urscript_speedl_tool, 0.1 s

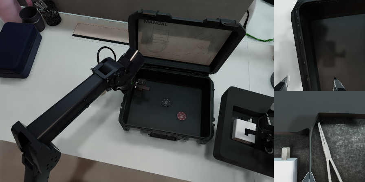R 381 572 129, 14 88 46, 96 0 -29, 1. L -29 649 326, 12 93 33, 95 -1 -32, 56. Camera 778, 0 91 42, 100 0 0

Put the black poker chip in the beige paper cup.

speedl(in_tool([0.000, 0.000, 0.000, 0.00, 0.00, 0.00]), a=5) # right
rq_move(255) # right
speedl(in_tool([0.012, 0.138, 0.043, -0.21, 0.18, 0.46]), a=5) # left
rq_move(91) # left
